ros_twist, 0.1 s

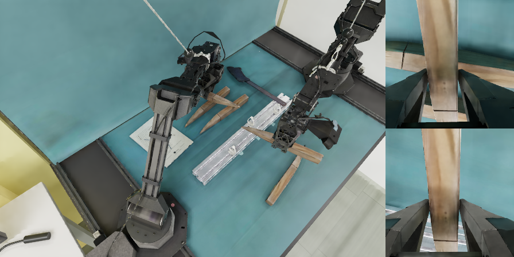R -84 4 102, 1 -3 -100, -29 96 -3, 26. L 245 20 63, -1 4 -100, 26 -96 -4, 26. Camera -211 496 792, 42 -37 -83, -66 -75 0

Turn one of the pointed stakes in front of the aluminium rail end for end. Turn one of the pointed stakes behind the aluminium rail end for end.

right_twist: {linear: {x: -0.006, y: 0.003, z: 0.002}, angular: {x: 0.00, y: 0.01, z: 1.96}}
right_gripper: {position: 0.000}
left_twist: {linear: {x: 0.000, y: 0.000, z: 0.000}, angular: {x: 0.03, y: -0.03, z: 1.95}}
left_gripper: {position: 0.000}
